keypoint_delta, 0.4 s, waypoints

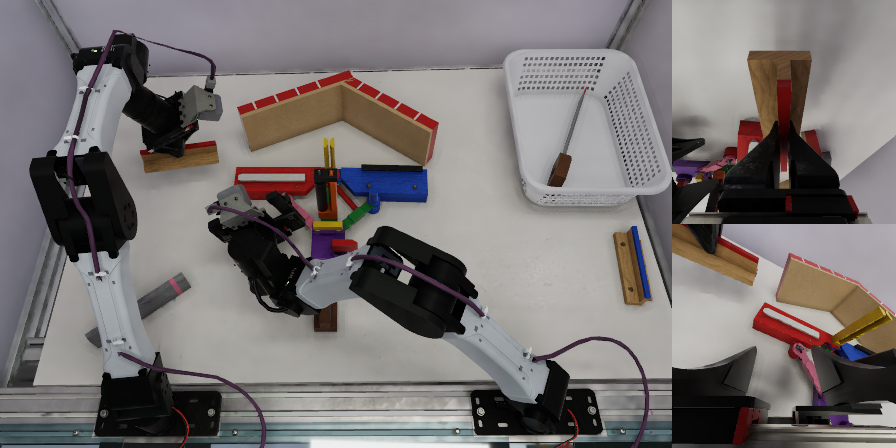R -164 871 539, -20 11 97, 90 -36 23, 88. L -323 829 643, 40 91 15, -21 -7 98, 8. Camera 929, -3 87 50, 100 3 0

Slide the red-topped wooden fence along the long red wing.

L516514496525496455513492470
